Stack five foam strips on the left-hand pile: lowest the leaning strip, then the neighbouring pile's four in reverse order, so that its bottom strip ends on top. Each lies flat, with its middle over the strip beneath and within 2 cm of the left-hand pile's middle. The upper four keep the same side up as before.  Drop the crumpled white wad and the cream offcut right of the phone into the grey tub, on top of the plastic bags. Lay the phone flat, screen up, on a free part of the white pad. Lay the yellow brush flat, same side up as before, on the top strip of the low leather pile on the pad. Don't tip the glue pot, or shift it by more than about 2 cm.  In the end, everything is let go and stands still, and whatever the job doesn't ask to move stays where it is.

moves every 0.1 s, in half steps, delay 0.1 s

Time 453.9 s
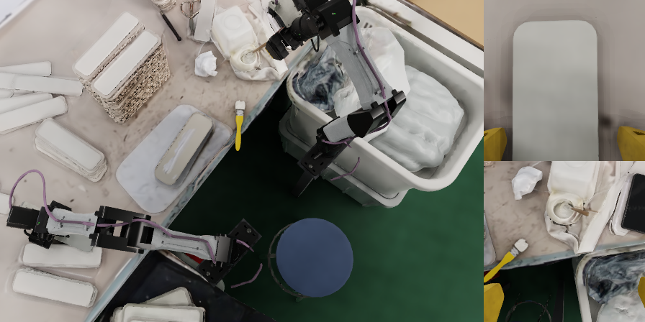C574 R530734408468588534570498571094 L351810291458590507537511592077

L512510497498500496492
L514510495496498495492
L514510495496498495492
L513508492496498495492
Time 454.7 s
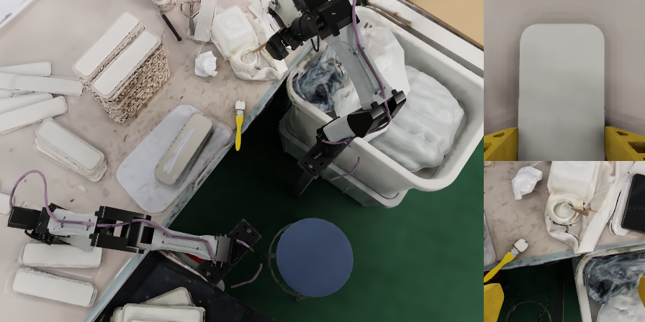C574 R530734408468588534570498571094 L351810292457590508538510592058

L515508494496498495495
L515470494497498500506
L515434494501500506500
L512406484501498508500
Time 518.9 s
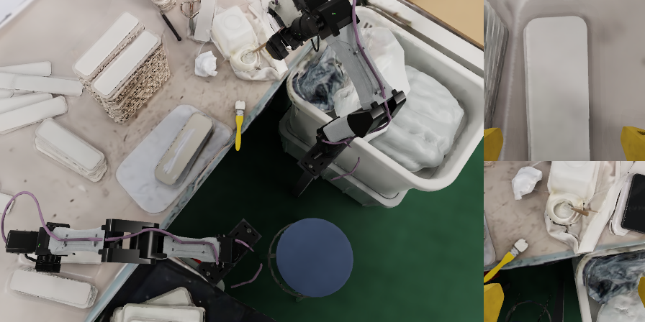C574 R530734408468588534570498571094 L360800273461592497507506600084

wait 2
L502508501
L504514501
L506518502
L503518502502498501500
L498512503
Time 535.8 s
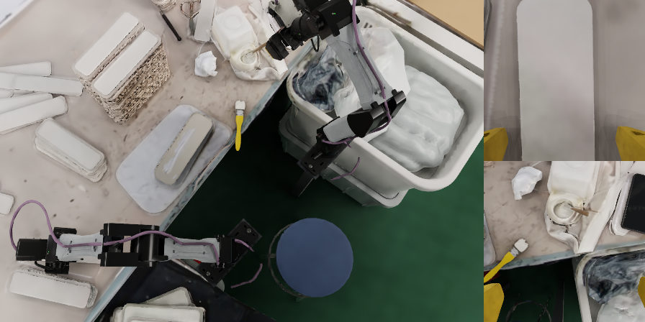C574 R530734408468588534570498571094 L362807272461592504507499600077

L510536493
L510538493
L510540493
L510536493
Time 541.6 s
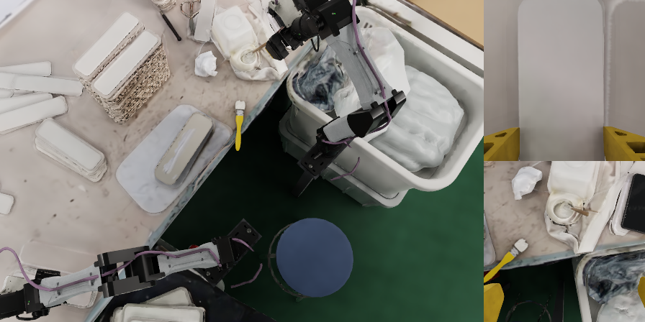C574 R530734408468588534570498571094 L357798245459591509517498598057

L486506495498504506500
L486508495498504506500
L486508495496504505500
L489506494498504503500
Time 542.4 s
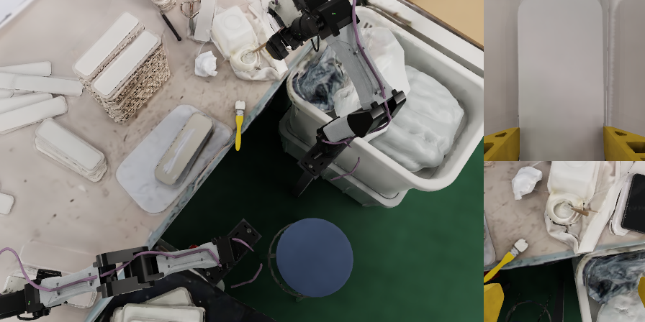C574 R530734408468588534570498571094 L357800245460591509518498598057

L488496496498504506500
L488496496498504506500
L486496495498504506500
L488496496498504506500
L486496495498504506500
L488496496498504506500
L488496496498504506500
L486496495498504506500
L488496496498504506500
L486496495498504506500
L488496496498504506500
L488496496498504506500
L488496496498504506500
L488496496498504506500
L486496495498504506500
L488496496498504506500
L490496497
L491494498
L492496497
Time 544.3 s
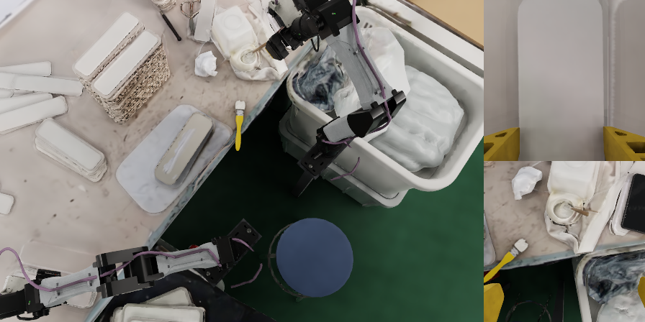C574 R530734408468588534570498571094 L356800245459591509519499598057

L492496497
L494496498500502503516
L494496498500502503516
L494496498500502503510
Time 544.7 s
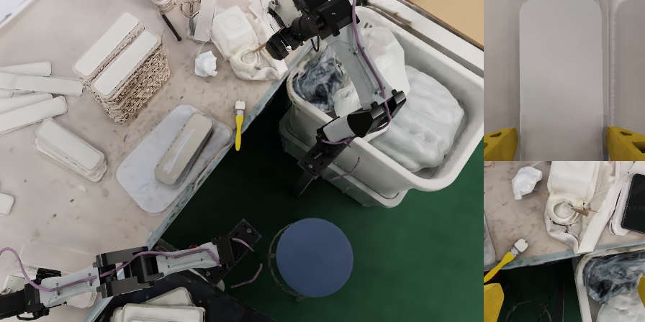C574 R530734408468588534570498571094 L356800245459591509519499598067

L494496498
L493496500
L493496500
R518532546504510505500 L493462502502500511500
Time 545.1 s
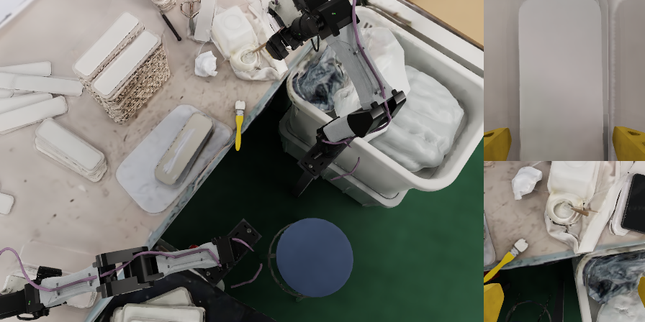C574 R530734408468588534570498571094 L356801245459591509520499598072

R538564593508520509500 L493428500504500518500
R550588630512526511500 L507402510504500521500
R543584647519524514500 L524378521504500525500
R533574657527520518500 L550366537502498524505
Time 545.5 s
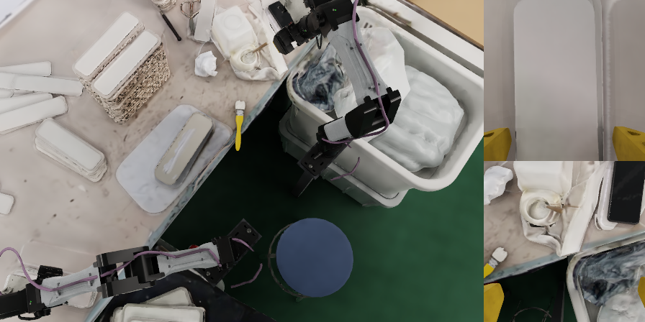C574 R539746420472589537580500561094 L357799246458590511520498598072

R531576663527520518500 L568370553502498521505
R534578662528520516500 L581386563501496516506
R534578662531522515500 L587404575502496511500
R523584640528518513500 L592414574500494510506
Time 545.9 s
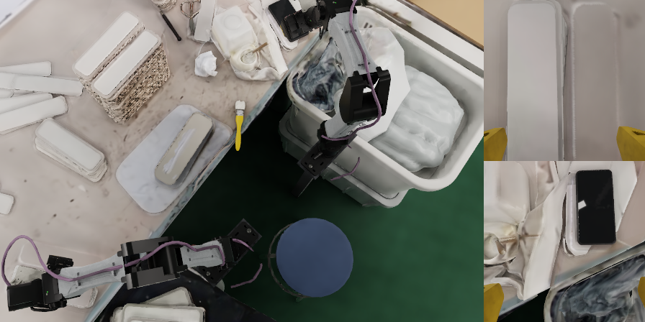C574 R547762442474585547588501548094 L369784253453587511521499598079

R515586621526514512500 L597418567500492507500
R499590589521508508500 L601418562500490507506
R491592566518504509500 L602420561498490506500
R489582544515502506500 L608428563499488502505
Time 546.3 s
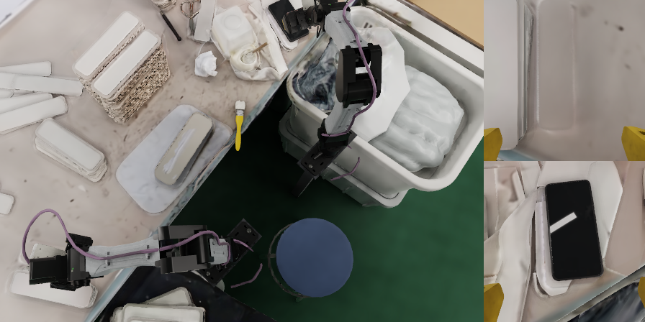C574 R550778456475581553591500542094 L382775264451586511522500598085

R491572536514502505500 L612434561500488500500
R491558528512500504500 L583456537501488498500
R495552524512500504500 L552476511500488497500
R495534516509500504500 L524492495500488497500
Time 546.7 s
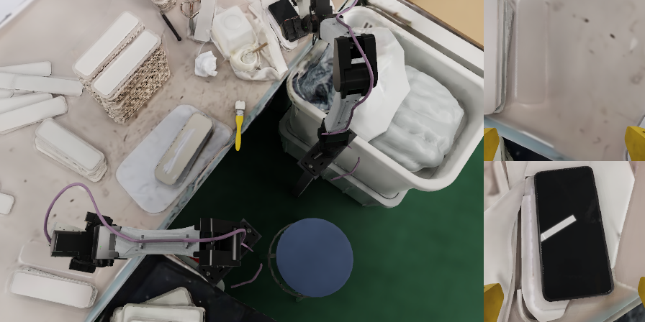C574 R550793460475579556591500541094 L398764276449585511522500598089

R496518512508500503500 L516498492500490497500
R494504511505500504500 L513496492500492500500
R496502509 L512496494500494500500
R496506505 L512496494500494500500
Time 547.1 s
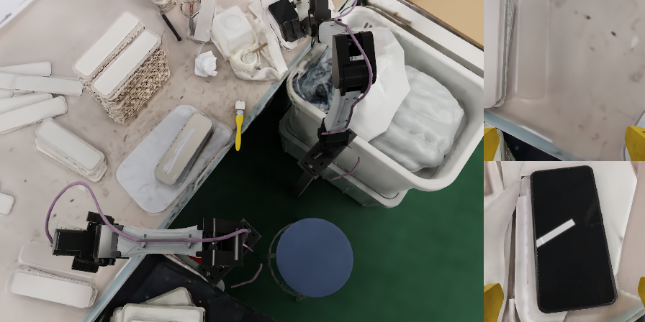C574 R550795461475577558591499541094 L399764275450586510519500598089

R496508505 L509492494500494500500
R496508505 L509492494500494500500
R495508504 L509492494
R495508504 L509492494499494502500
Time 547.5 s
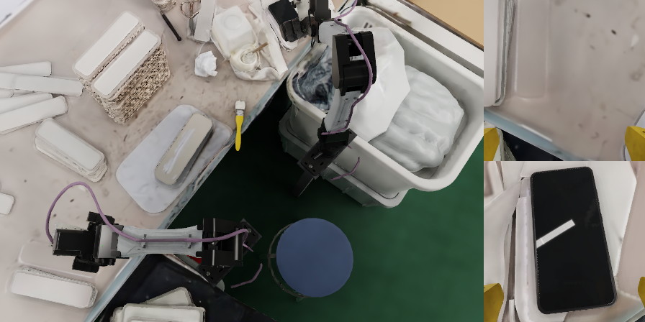C574 R550795461475577559591499541094 L399764275450586510519500598089

R496508502 L508492496
R498508503 L508492496
R498508503 L508492496
R498508503 L508492496
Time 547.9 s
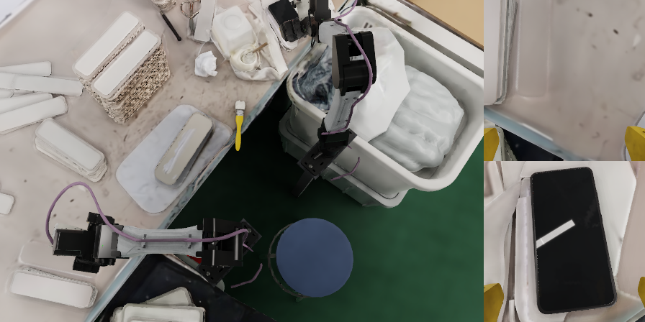C574 R550795461475577559591499541094 L399764275450586509518501598089

R496508502 L508492496
R496508502 L507492498
R495508504 L507490498
R496508502 L506490499
R496508502 L504492498
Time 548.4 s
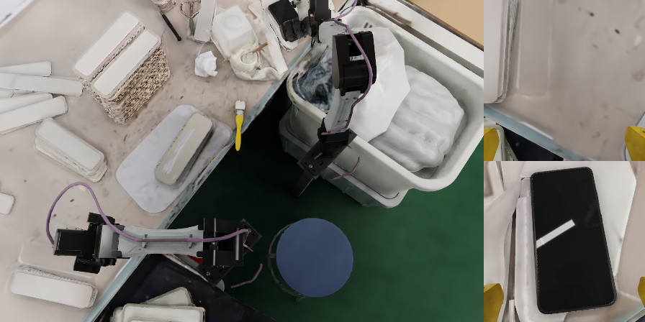C574 R550795461475577559591499541094 L400764275450586508517501599089

R498508503 L503492500
R498508503 L503492500
R496508502 L503492500
R495508504 L503492500
R495508504 L503492500
R496508502 L503492500
R496508502 L503494500
R498508503
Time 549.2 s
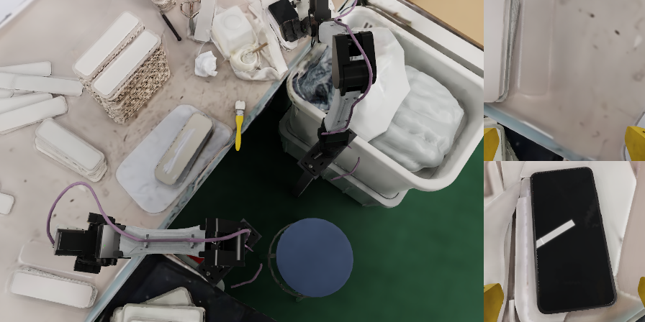C574 R550795461475577559591499541094 L400763274449586508517501599089

R498508503
R496508502
R495508504
R496514505
R498520506
R498522506
R496524505
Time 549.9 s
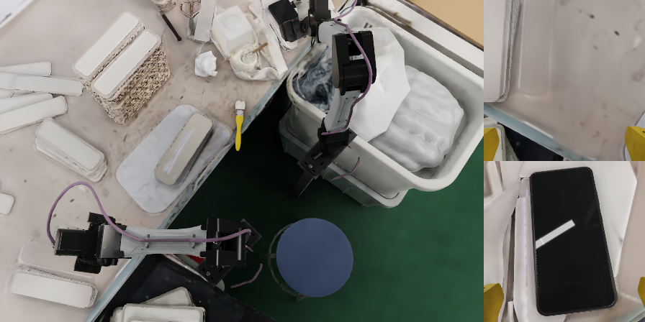C574 R549796461475577559591499541094 L400763274449586508517501599089

R498526503
R499524502
R499528502
R500530503
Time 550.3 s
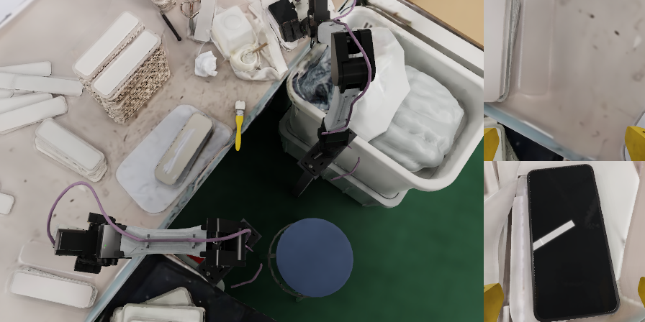C574 R549797462475577559591499541094 L400763274449586508517501599089

R500528503
R502530501
R503528500
R500526500
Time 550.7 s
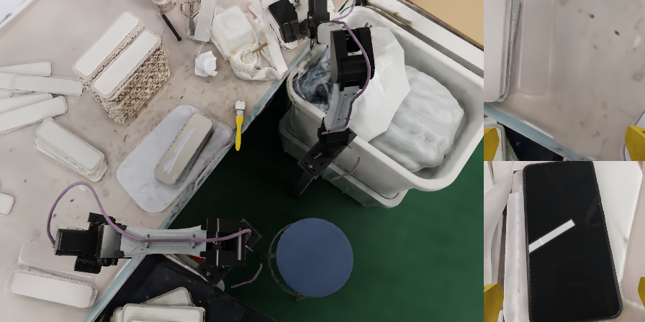C574 R550800463475577559591499540094 L400763274449586508517501599089

R500528500
R500530500
R498528499
R500530497
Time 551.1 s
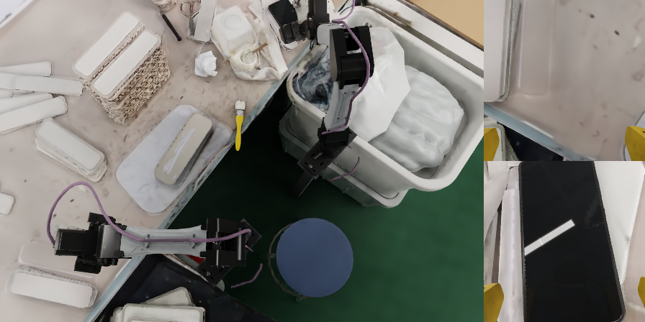C574 R550802463475577559592499540094 L400763274449586508517501599089

R500528497
R500526497
R500528497
R500530497
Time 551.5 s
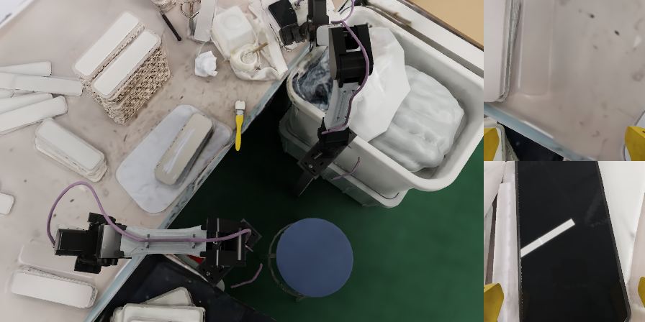C574 R550805463474577559592500540094 L400763274449586508517501599089

R500528497
R499528494
R499528494
R499526494
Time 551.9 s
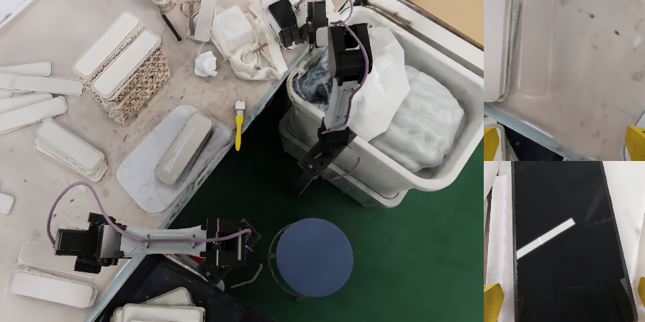C574 R550807463474577559592500540094 L400763274449586508517501599089

R500528493
R500530493
R499526494
R500524493
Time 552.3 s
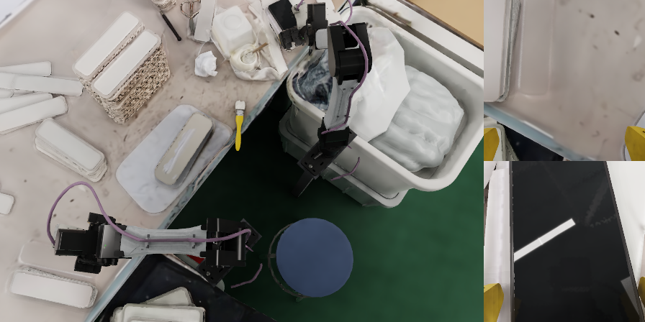C574 R550808462474576559592500540094 L400763274449586508517501599089

R502526491
R501526488
R501526488
R501526488
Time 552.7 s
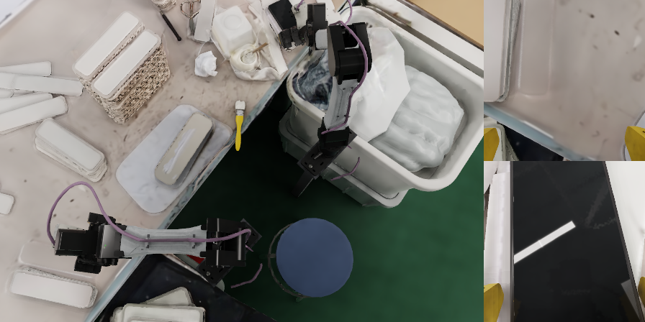C574 R550808463474575561591499541094 L400763274449586508517501599089

R501526488
R501526488
R501526488
R502524487493498500500
R500500500500500500500
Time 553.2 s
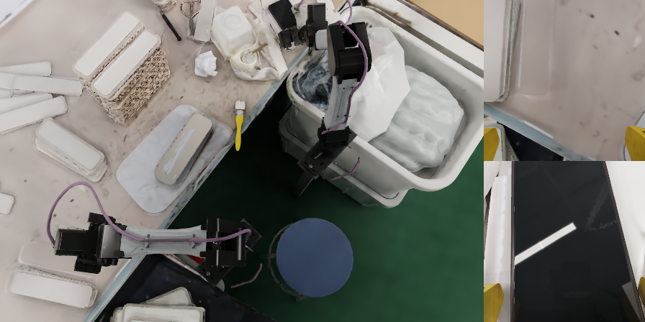C574 R549808463473574561591500541094 L400763274449586508517501599089

R500500500
hold
hold
R501500498500500500476
R501500498500500500476
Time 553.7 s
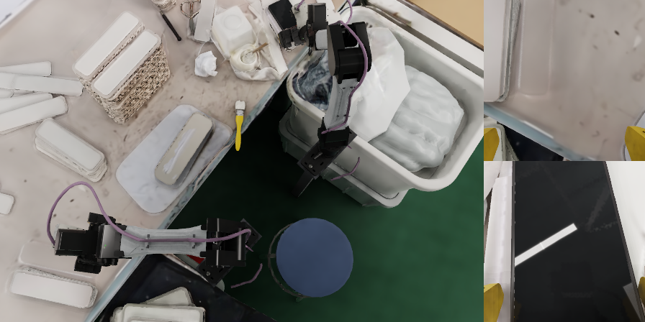C574 R549808464472574561591500541094 L400763274449586508517501599089

R501502498498500499487
R501502498500500500488
R501502498500500500488
hold
R501464496
R502426491
R502390487
R502358491
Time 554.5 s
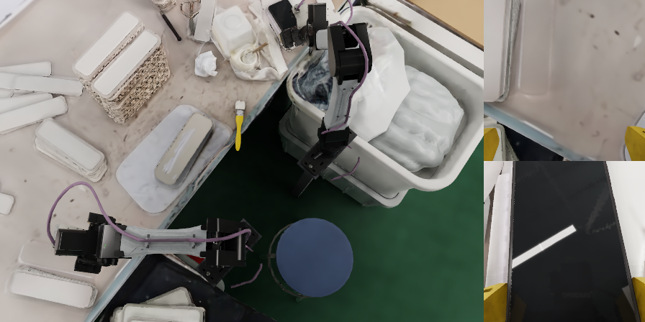C574 R550807461472576559591501541083 L400763274449586508517501599090

R500370510510500500490
R498390526517500500490
R497422528519500502490
R498438523516500502490
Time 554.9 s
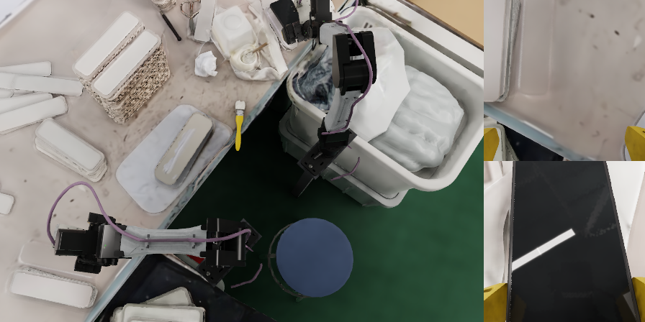C574 R550798458473579555591503541083 L400763274449586508517501599090

R497436528520500503490
R496432532523500502490
R497430535523500502490
R497430535523500502490
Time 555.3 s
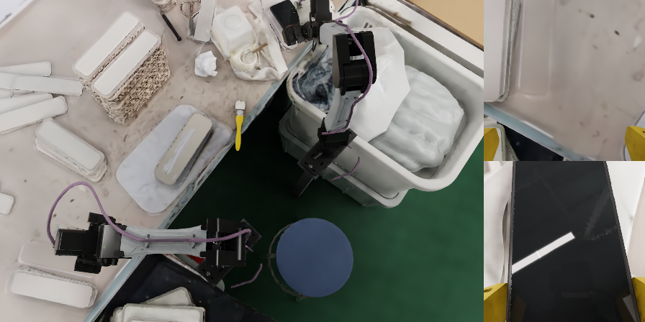C574 R550799457474581553591503541083 L400763274449586508517501599090

R495430536525500504490
R495430536525500504490
R495428536525500504490
R495428536525500504490
R495428536525500504490
R495428536525500504490
R495428536525500504490
R495432536525500504490
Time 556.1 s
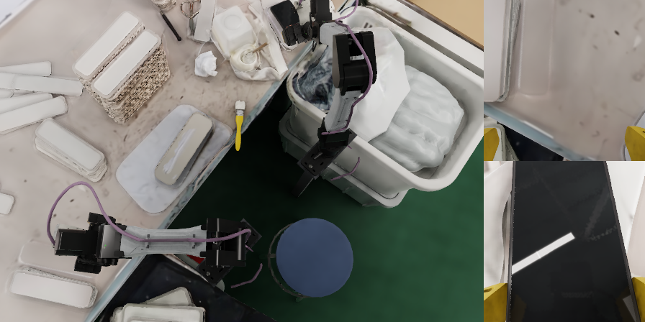C574 R550799457474581553591503541083 L400763274449586508517501599090

R495440534522500504490
R496458525516500502490
R496480515509498502490
R498488509
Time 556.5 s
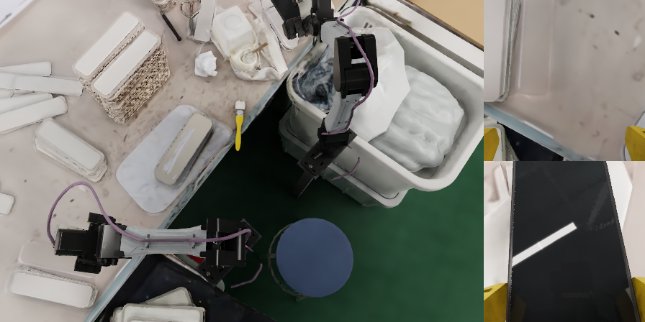C574 R550792460473576559591501541083 L400763274449586508517501599090

R498488509
R498488509
R498488509
R497488508
R497488508
R496488509
R497488508
R497436480
R499386452
R485362416504486501490
R470368393502474501490
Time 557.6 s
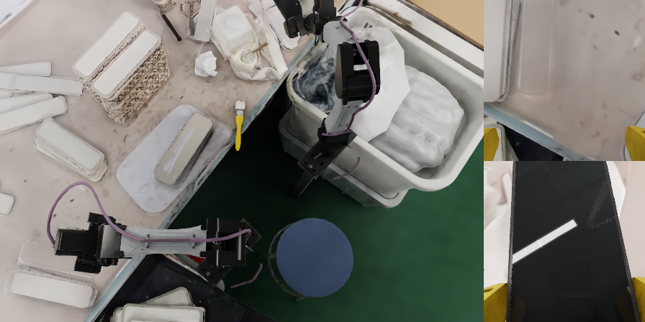C574 R551782457473574561591500541083 L400763274449586508517501599090

R444424361493454500490
R420480333482438497490
R403514316476424495490
R400526306476420495490
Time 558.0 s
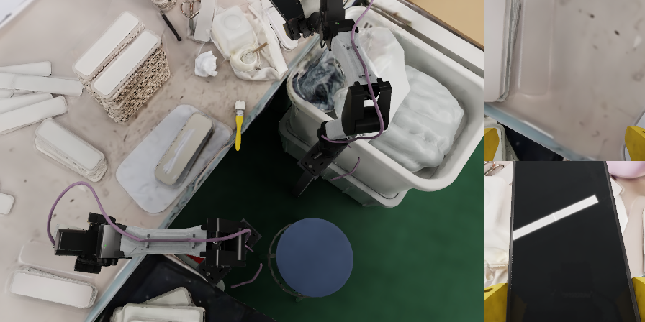C574 R546761443464568563584495553083 L400763274449586508517501599090

R399528315478418493490
R394526321481418496490
R385532337481418496490
R380542346482420494490
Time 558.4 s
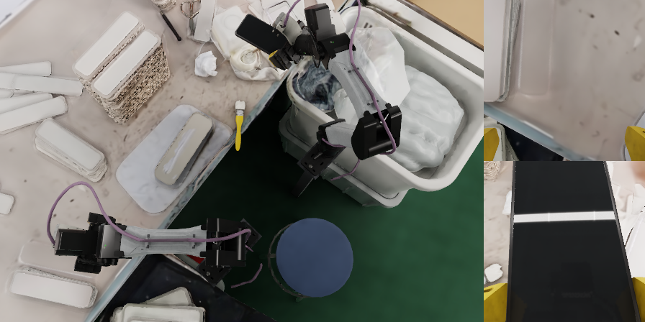C574 R527759414442571540552495585083 L400763274449586508517501599090

R370552363482422494490
R362556377483424492490
R354564394486424492490
R348554407491426496490
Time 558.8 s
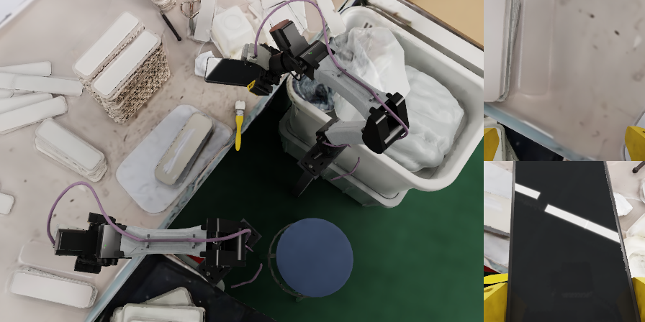C574 R508762395433573513516497599083 L400763274449586508517501599090

R342536415496426502490
R336526415497426508490
R341530416497428508490
R349538415494428505490
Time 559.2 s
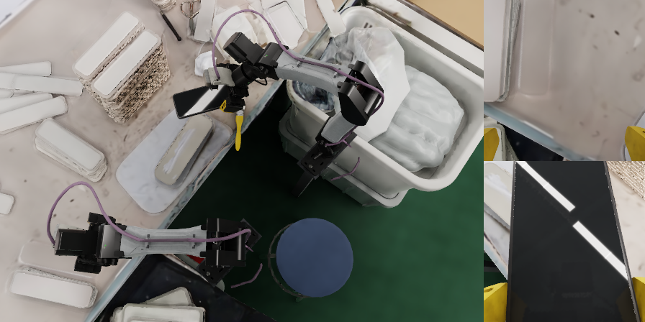C574 R480770380438576483473500596083 L400763274449586508517501599090

R361548419493434502490
R370554420491436498490
R383560423489442494490
R393566423489444492490
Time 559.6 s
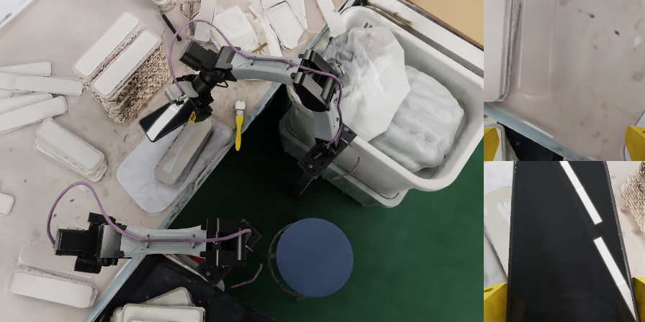C574 R453775372442574466445495583083 L400763274449586508517501599090

R407574424488448489490
R420578423486452485490
R442584427486458482490
R458588429486466479490
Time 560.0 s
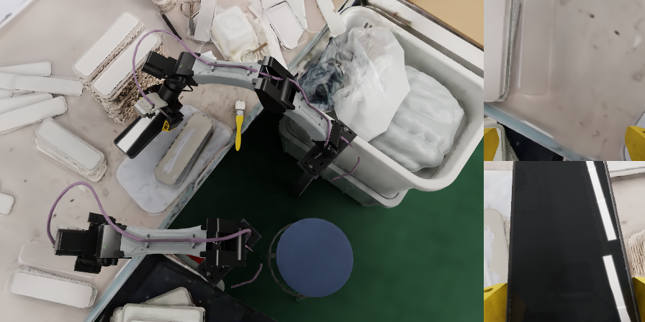C574 R431782366449574456427491568083 L400763274449586508517501599090

R485594434485474476490
R498594439484482475490
R509598442484486475490
R506596445484490478490
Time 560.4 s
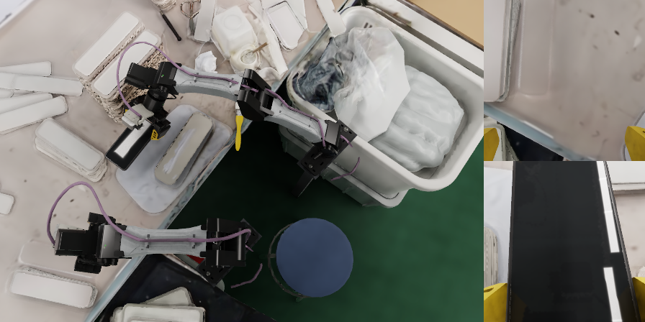C574 R422790361454575451421491560083 L400763274449586508517501599090

R510576453484492481490
R515558459483494482490
R518540466485494486490
R517532470485496486490
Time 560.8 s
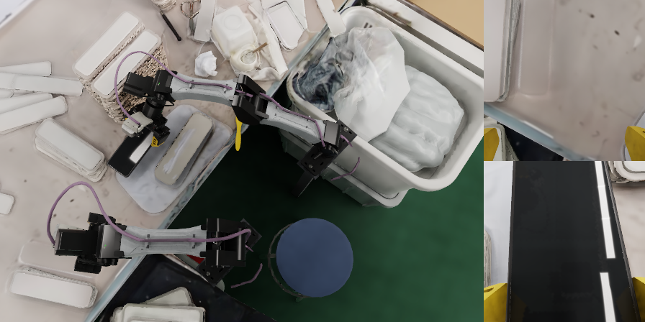C574 R421797358458575450419494559083 L400763274449586508517501599090

R517532470485496486490
R520534470485496484490
R521534468485496484490
R520534470485496484490
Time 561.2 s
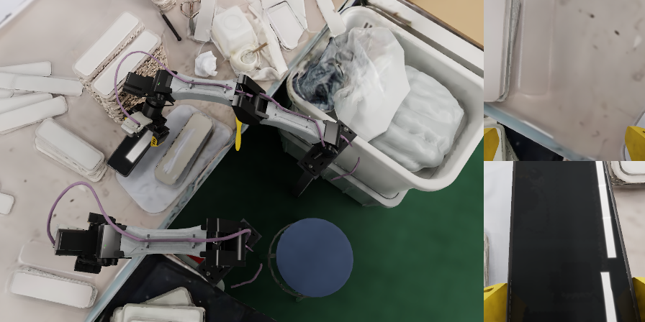C574 R420797358457575450419493559083 L400763274449586508517501599090

R523538470485496484490
R524538468485496484490
R524540468485496484490
R525540469484494481490
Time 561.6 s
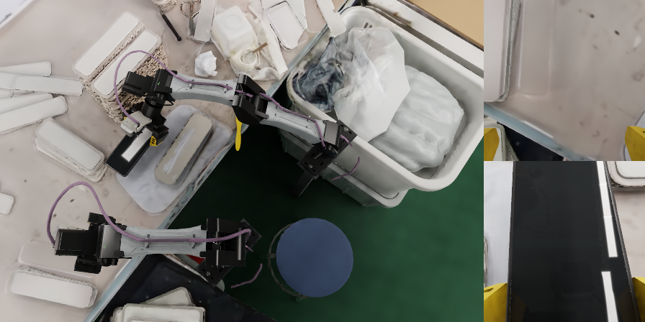C574 R420796358456575450420492559083 L400763274449586508517501599090

R525536469484494481490
R524534468485494484490
R527542468484496481490
R529546467484496481490
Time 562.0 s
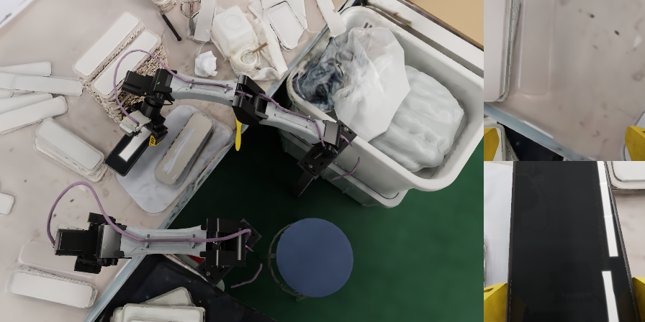C574 R420796358456575450420492559083 L400763274449586508517501599090

R528544469484494481490
R528540469484494481490
R524530468485496484490
R524532468485496484490
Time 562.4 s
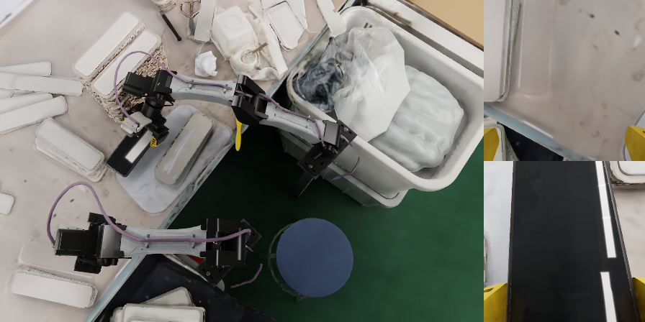C574 R420797358457575450420493559083 L400763274449586508517501599090

R525536469485494484490
R525536469485494484490
R525536469485494484490
R525536469485494484490
R525536469485494484490
R524536471488496483490
